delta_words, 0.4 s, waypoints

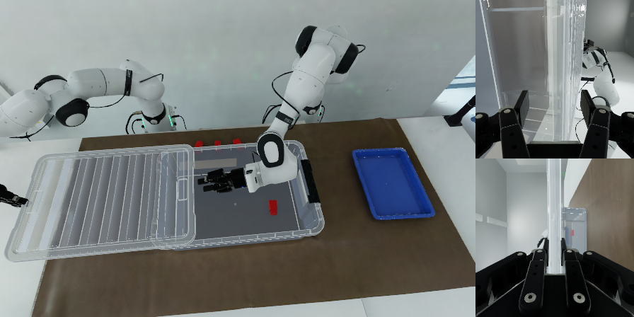R -740 854 362, 97 0 -25, 0 100 1, 18. L -128 864 433, -97 22 -10, -22 -98 -1, 60. Camera 1036, 0 84 54, 100 0 0

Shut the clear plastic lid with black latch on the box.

R right 0 close 17 L left 46 near 11 tipleft 1 open 1
